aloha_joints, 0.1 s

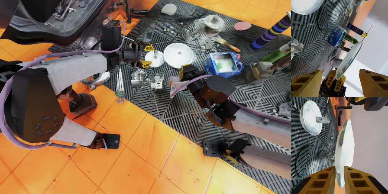R joints 43 83 32 38 21 -85, 340 -76 177, 91 35 -21, 20 8 98, 12. L joints -14 104 65 4 53 -90, 407 73 172, 28 -90 -34, 55 -13 82, 54. Camera 75 64 554, 31 5 -95, 6 -100 -3
[-0.243, 1.810, 1.128, 0.078, 0.932, -1.574, 0.57, 0.752, 1.446, 0.551, 0.666, 0.369, -1.484, 0.12]

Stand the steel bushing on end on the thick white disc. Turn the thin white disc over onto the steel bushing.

[-0.269, 1.760, 1.026, 0.307, 0.902, -1.488, 0.58, 0.765, 1.439, 0.534, 0.712, 0.414, -1.492, 0.00]
